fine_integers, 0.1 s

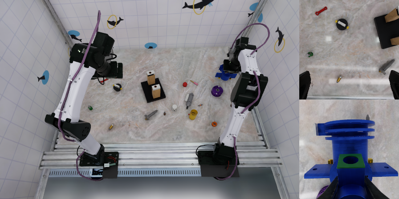R 481 -432 98, 25 -5 -97, -15 -99 1, 26. L 312 211 320, 39 2 -92, 2 -100 -1, 93. Camera -174 2 945, 49 4 -87, 0 -100 -4
48130,-43157,9819,30763,-2270,4008,2584,31212,21070,32018,-30612,-204,-6274,9280

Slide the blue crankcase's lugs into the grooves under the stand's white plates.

48221,-43090,10162,30817,-2235,4227,0,31191,21084,32044,-30599,-180,-6282,9280
